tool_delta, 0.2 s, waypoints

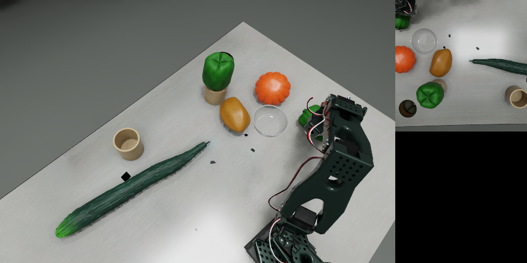R 282 523 276, 10 98 19, -81 19 -56, 66. Camera 553, 2 89 45, 100 -2 0

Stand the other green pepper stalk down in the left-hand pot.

R500501500498501500494
